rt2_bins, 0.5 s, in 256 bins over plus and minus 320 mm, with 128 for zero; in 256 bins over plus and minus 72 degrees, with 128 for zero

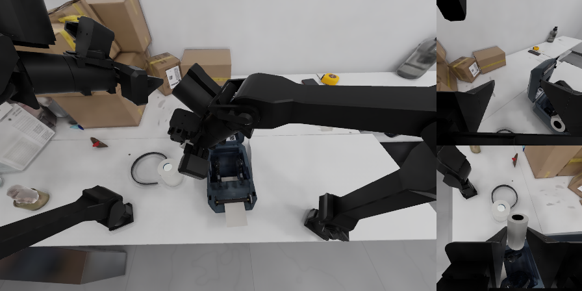R 152 77 193, 21 55 -81, 98 -16 15, 27. L 251 175 339, 75 -51 -43, -55 -83 2, 86. Camera -86 -12 532, 58 3 -81, 4 -100 -1

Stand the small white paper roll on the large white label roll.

0 131 149 117 150 125 125 194 128 128 128 128 128 128 1
